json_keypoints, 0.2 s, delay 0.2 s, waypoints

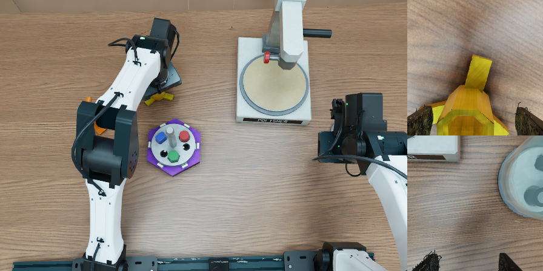R 263 -265 124, 31 -4 -95, -6 -100 2, 42. L 475 153 32, 16 7 -99, 45 -89 0, 61. Camera 26 45 903, 33 -1 -94, -3 -100 1
{"right": {"points": [226.7, -260.4, 238.6, 265.4, -234.8, 123.8, 261.6, -296.2, 125.2]}, "left": {"points": [456.4, 144.4, 150.4, 493.3, 116.9, 32.3, 456.7, 189.6, 32.0]}}

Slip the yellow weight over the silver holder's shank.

{"right": {"points": [226.4, -260.6, 238.1, 264.5, -234.5, 123.1, 261.1, -296.1, 124.6]}, "left": {"points": [456.8, 148.3, 147.2, 483.0, 140.3, 28.8, 465.3, 174.6, 28.9]}}
